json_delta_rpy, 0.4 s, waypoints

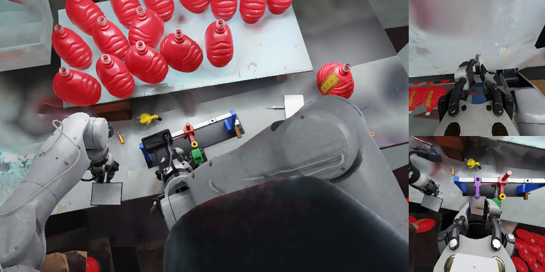R 401 63 186, 67 7 -74, 12 -99 1, 30. L 439 270 45, -21 8 -97, -26 -97 -3, 9. Camera 163 35 1042, 31 -8 -95, -26 -97 0

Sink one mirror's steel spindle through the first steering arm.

{"right": {"position": {"x": -0.1, "y": 0.1, "z": -0.1}, "grip": 0.25}, "left": {"position": {"x": -13.7, "y": -26.0, "z": 46.7}, "rotation": {"roll": -7.5, "pitch": -8.2, "yaw": 22.5}, "grip": 0.00}}
